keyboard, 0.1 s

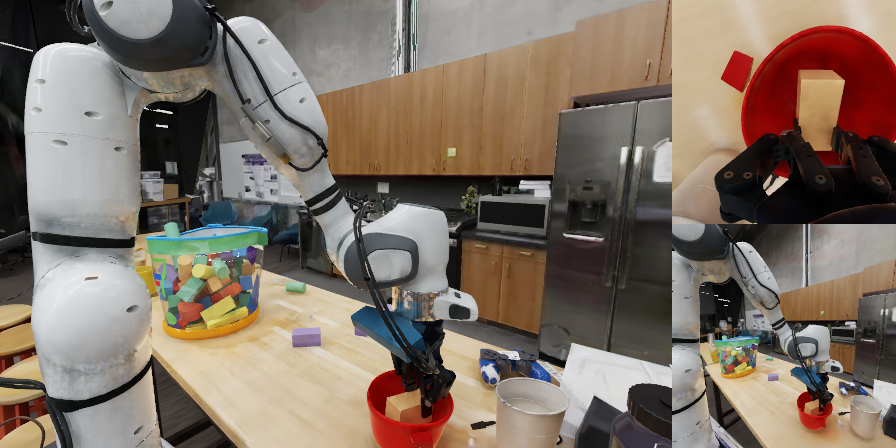R 130 401 505, 0 100 -1, -49 1 87, 33. Camera 459, -1 16 99, 100 3 0

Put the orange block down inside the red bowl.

> x33
